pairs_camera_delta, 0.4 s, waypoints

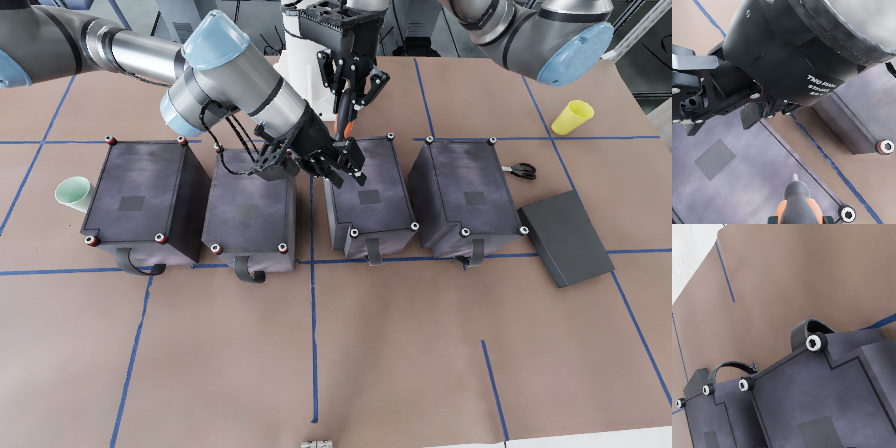R 27 -85 550, 60 48 64, -73 -1 69, 56. L 18 -220 541, -12 60 79, -80 -53 28, 33. Camera 705, 5 -41 -91

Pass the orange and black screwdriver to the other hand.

R: position x=+18 y=-46 z=-41 rotation rx=+31.7 ry=-15.1 rz=+4.4 grip=+1 | L: position x=+52 y=+56 z=-16 rotation rx=-14.3 ry=-32.6 rz=-14.6 grip=-23
